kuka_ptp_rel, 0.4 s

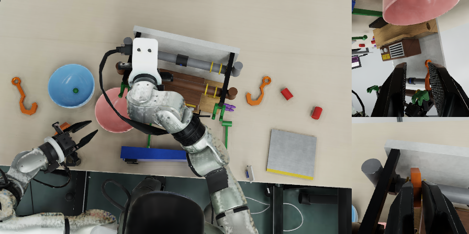R joints -99 8 16 34 80 49 -79, 396 102 257, 86 11 -50, 10 -99 -5, 10. L joints -23 124 -77 -17 104 50 27, 232 230 143, 68 -58 -45, 71 68 20, 24. Camera 77 -5 940, 26 3 -97, 13 -99 0

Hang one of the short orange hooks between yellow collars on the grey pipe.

R: PTP_REL {A1 -1.75, A2 0.34, A3 -0.05, A4 3.15, A5 0.04, A6 0.40, A7 0.47}
R: GRIP(0.0)
L: GRIP(23.6)
